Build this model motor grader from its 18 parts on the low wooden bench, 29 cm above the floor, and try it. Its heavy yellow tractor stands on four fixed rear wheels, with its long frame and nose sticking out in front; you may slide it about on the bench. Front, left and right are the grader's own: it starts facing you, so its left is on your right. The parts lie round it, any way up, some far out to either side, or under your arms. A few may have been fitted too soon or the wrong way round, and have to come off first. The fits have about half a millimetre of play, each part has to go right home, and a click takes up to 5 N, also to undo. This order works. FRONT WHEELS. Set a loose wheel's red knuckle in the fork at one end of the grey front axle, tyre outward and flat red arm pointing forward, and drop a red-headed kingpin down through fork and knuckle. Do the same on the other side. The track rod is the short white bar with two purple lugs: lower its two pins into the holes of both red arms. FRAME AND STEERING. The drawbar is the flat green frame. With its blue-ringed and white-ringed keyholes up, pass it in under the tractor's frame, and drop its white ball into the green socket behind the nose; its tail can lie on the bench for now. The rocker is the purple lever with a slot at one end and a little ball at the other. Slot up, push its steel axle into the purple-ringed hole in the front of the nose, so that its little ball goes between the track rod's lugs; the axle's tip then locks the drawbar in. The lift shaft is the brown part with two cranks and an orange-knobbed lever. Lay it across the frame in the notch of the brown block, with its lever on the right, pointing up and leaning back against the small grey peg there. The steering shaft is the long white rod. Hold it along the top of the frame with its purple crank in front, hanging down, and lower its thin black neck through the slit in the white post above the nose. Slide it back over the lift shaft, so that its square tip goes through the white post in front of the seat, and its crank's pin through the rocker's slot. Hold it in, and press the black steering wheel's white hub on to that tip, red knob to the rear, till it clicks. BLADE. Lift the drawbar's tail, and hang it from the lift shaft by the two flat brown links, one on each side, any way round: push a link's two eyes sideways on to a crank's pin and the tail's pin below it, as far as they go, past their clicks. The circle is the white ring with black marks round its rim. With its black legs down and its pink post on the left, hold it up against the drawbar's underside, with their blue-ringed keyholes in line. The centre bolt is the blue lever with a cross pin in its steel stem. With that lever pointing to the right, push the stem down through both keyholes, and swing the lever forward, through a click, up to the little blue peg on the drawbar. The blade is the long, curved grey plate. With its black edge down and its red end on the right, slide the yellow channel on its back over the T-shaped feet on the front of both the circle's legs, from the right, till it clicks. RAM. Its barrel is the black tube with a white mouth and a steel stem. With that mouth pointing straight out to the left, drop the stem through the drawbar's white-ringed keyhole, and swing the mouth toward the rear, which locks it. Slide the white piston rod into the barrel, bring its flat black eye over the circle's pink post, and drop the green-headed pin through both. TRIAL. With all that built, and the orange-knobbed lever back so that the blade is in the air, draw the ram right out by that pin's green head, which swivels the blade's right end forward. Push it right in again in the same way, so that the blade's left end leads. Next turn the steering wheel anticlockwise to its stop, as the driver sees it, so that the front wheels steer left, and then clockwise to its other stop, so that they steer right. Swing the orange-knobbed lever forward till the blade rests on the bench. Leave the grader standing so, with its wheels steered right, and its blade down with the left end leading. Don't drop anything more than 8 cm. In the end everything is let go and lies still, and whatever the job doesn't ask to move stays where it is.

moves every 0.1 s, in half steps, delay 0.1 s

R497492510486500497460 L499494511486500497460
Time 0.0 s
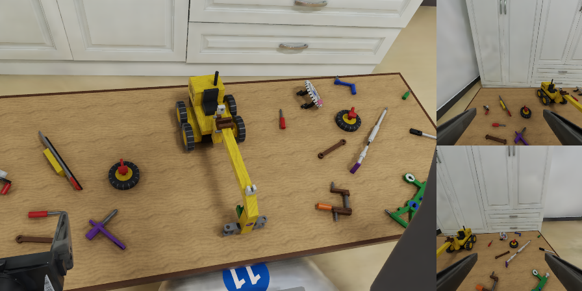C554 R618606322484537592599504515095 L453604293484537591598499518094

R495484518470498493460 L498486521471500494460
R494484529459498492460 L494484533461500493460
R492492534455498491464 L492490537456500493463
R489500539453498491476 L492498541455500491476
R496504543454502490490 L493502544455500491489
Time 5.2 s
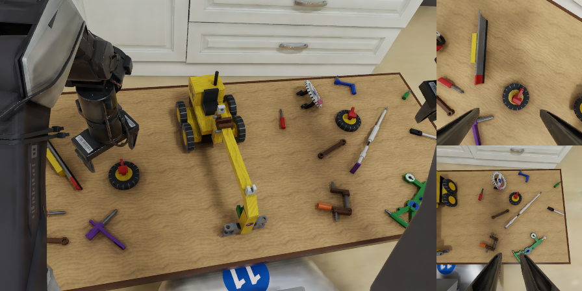C554 R611618354498599511598500519026 L465657348500600501572500569085

L513540505500494500500
L512534499
L507530499497498501500
L504524500
L504520500500496500500
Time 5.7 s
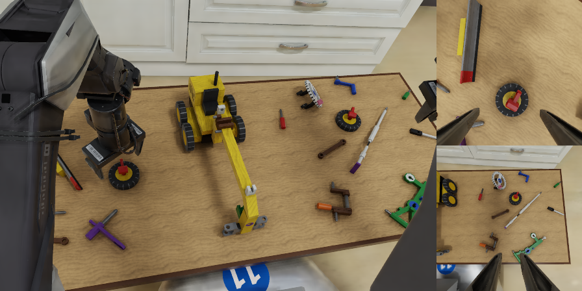C554 R611618354498599511598500519026 L467664349500600500570500572085

L505516503
L506516501
L504518500500498500500
L503514499
L500506500
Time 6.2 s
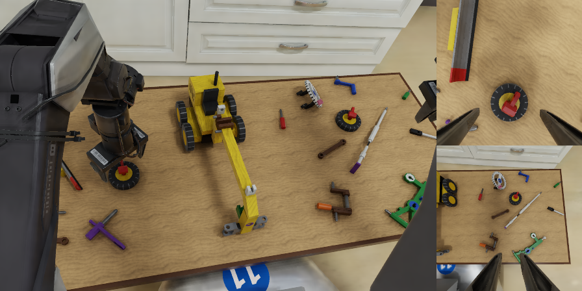C554 R611618354498599511598500519026 L469668349500600501568499573085

hold
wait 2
L498516499
L496526498497502501500
L496532495
L494530495
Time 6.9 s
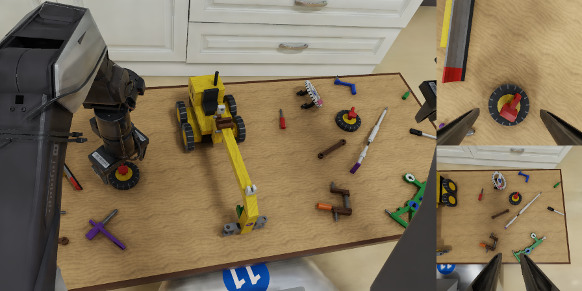C554 R611618354498599511598500519026 L469671349500600500568500573085

L494518499
L494514499
L496514500
L496518500
L496518500
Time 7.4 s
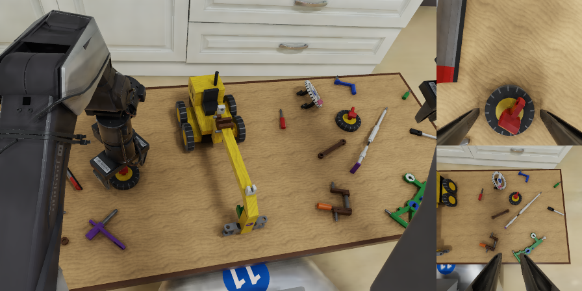C554 R611618354498599511598500519026 L469675349500600500569500573085

L494514499
L494510499
L495506502500502500460
L495504502500502500460
L496502500500500500460
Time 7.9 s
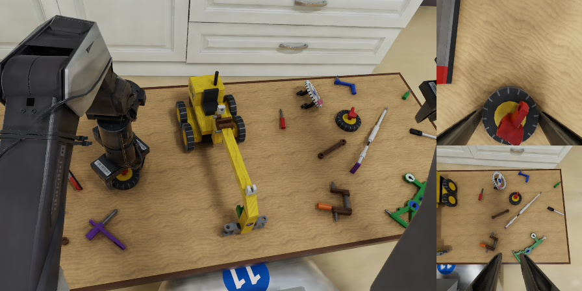C554 R611618354498599511598500519026 L469677349500600499569501572069

L496502500500500500460
L496502500500500500460
L496502500500498500460
L496500500
L496500500
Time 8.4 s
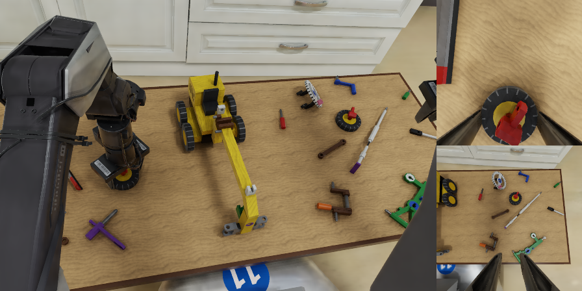C554 R611618354498599511598500519026 L469677349500600499569501572066

hold
hold
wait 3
R496476500500492500510 L512470506504508497490
R488452501502482501510 L526438511507516495490
R480448508505472503506 L544422520515526492490
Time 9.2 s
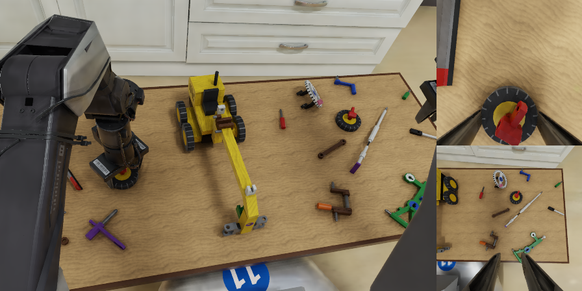C554 R610616353498600509597499522032 L468676349500600500571500571066

R476456508505464503500 L561422527522534489490
R482474504504476502500 L548450516514524491490
R479480505503476504500 L547458513514526491490
R478480504501466503500 L554456512516534490490
R474478507504460502500 L565448513519536489490
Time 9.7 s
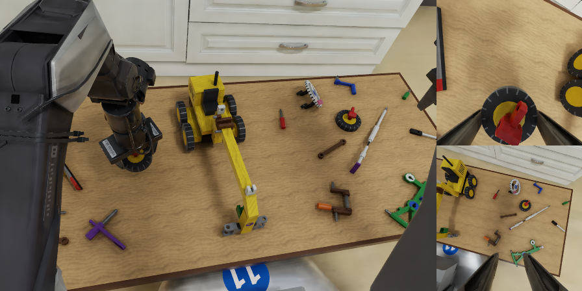C554 R606608355495599511589500546036 L477664353507599511584488553066

R471480508504460502500 L567444514522536489490
R470482505504460502500 L569444511522538489490
R470482505505460503500 L566444507521538490490
R470482502505460503500 L567444505521538490490
R470480502505460503500 L565446504523536490490
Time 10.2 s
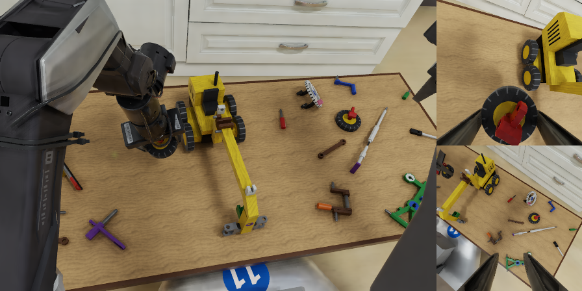C554 R600604356490599512567498574036 L490653357519596522595476522066

R470480502505460503500 L565450500523536490490
R470482502505462503500 L564452497522536491490
R470482501505460503500 L563456496522536491490
R470484501505460503500 L564458494525536490490
R470484501505460503500 L561462491524536492490
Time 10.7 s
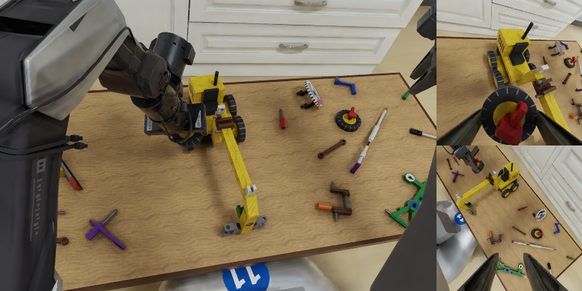C554 R594599357484598513537494593036 L503644358533589532594469488066

R471486499504460502500 L562464489524536492490
R470486498504460502500 L560466488524534492490
R470488498505460503500 L558466487526534493490
R470490498505460503500 L558468483526534493490
R471490496504462500500 L558468483527534491490
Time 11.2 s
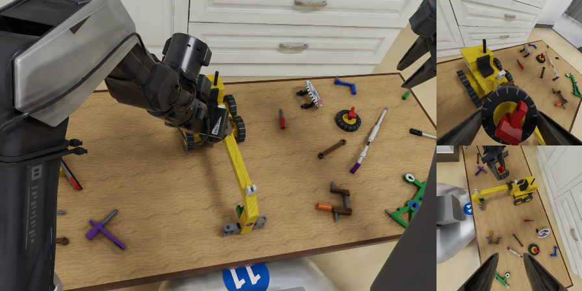C554 R588596357479597511503489599036 L515638357547579539585471456066

R471490496504460500500 L557470480527532491490
R469492495504460502500 L554470478528532494490
R469494495504460502500 L553472476528532494490
R469496495504460502500 L553472476529530492490
R470498493504460502500 L550474472529530492490
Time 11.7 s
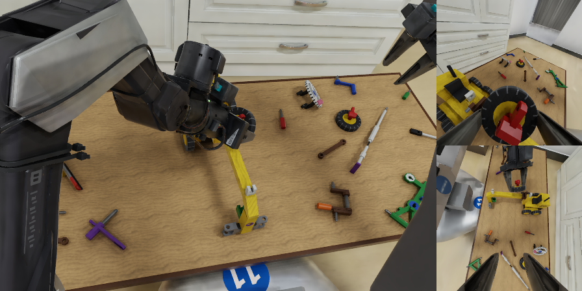C554 R581594356476597507468485594036 L526632354561567543569482430066

R468498493504460502500 L550478467530530495490
R468498493504460502500 L549478467530530495490
R466500492504460502500 L548476464530530495490
R467502490504460502500 L544478462530528495490
R467504490502460501500 L542476461530526493490
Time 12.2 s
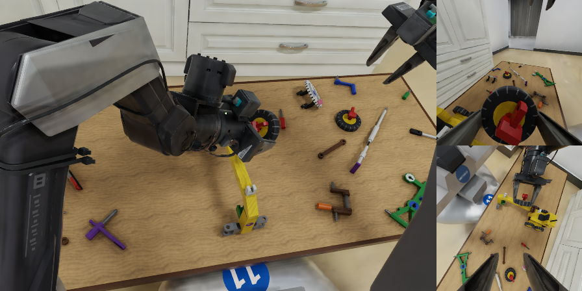C554 R575593355474596503441481578036 L535627350572555544552500415066

R468504488502460501500 L542476458532526494490
R467506490502460501500 L540476457531526496490
R466508487501460503500 L536476456532526494490
R466508487501460503500 L534474455532524494490
R467510485502460501500 L529478456530522495490
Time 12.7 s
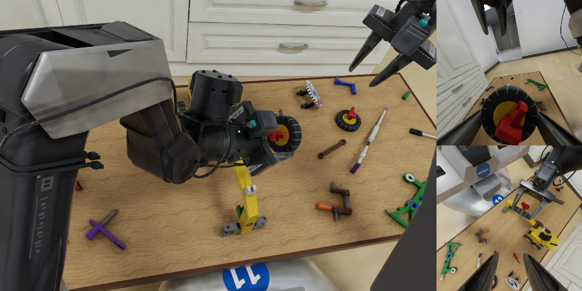C554 R567594352473596496416478549036 L543621342583538542533527410066

R465510484502460501500 L526478457528520494490
R466512483501460503500 L516486472515512497490
R466512483501458503500 L511496483503506499490
R467512481501460503500 L507496490
R464514482501460503500 L507494490
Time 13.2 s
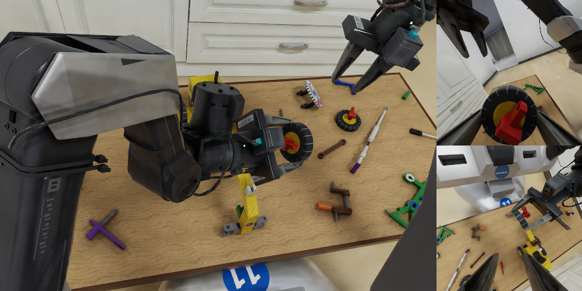C554 R560596349474596489404476516036 L546618337587530539526539412066

R466514478501460503500 L506494492
R466516478500460504500 L506494492
R467518476500460504500 L505496494
R469518477501462503500 L505498496
R480512483501476503500 L501498498
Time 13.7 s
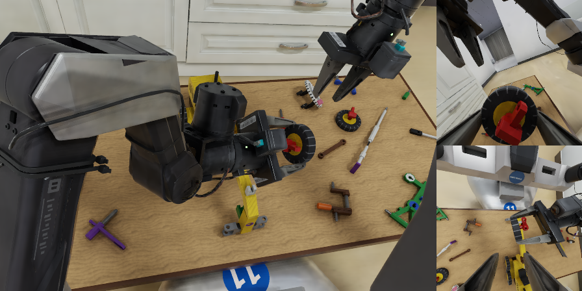C554 R553599345475595482406472482036 L547618336587530538525539411066

R484514487499484502500
R488514489499486502500
R488514489499488502500
R490514488500490500500
R492512489500492500500
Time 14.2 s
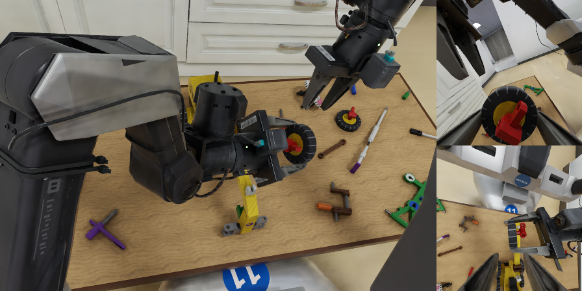C554 R550602342477595479409471469036 L547617336588530538525539411066

R491512491499490502500
R491512491499490502500
R495510493500494500500
R498506495
hold
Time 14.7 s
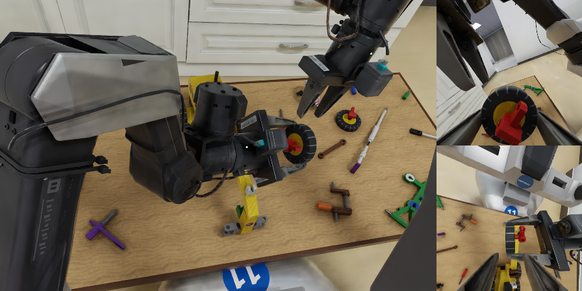C554 R548604340477595478412471464036 L547617336588530538525539411066

hold
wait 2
R497512496
R495520493501500503500
R497522492
R499514493
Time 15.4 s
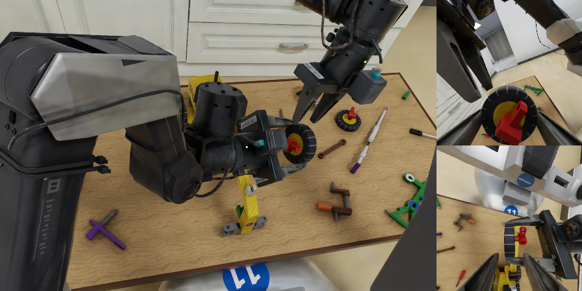C554 R547608339477595478412470463036 L547617336588530538525539411066

R497510496
R497512496
R497514496
R498512495
R499508497
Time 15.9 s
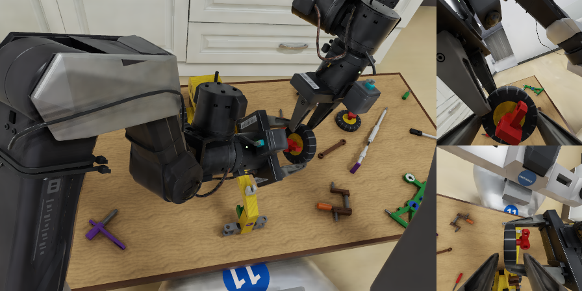C554 R546611338477595478412470463036 L547617336588530538525539411066

R499506497
R500502500500500500464
R500500500500500500464
R500498500499500502478
R500498500499500502485
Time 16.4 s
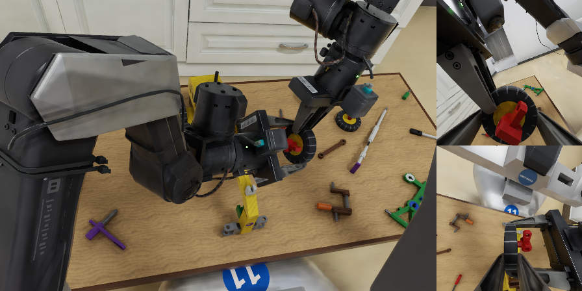C554 R546612338477595478412470463016 L547617336588530538525539411066

R500498500499502502485
R500498500500502500485
hold
hold
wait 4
L500500500500500500514
